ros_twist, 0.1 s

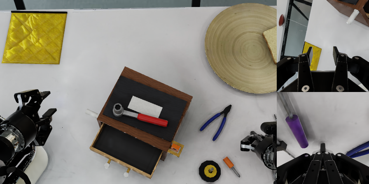R 366 -330 17, 53 8 -85, -4 100 7, 0. L 422 215 202, 69 -34 -64, -72 -20 -66, 45. Camera 101 5 1175, 33 -1 -94, -3 -100 0

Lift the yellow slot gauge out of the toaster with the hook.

right_twist: {linear: {x: -0.042, y: -0.005, z: 0.123}, angular: {x: 0.00, y: 0.00, z: 0.00}}
right_gripper: {position: 0.030}
left_twist: {linear: {x: 0.000, y: 0.000, z: 0.000}, angular: {x: 0.00, y: 0.00, z: 0.00}}
left_gripper: {position: 0.046}
